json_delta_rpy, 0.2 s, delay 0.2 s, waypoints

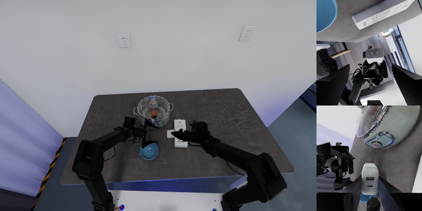R 346 -56 151, 43 82 -38, 25 -51 -82, 28. L 345 46 150, -1 -96 -27, 92 -11 37, 76. Camera -71 24 869, 67 1 -74, -2 -100 -3

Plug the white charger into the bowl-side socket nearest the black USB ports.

{"right": {"position": {"x": 11.6, "y": -15.3, "z": -11.4}, "rotation": {"roll": -18.6, "pitch": 6.1, "yaw": -4.0}, "grip": 0.00}, "left": {"position": {"x": 0.0, "y": -0.1, "z": 0.3}, "rotation": {"roll": 0.3, "pitch": 0.1, "yaw": 0.3}}}
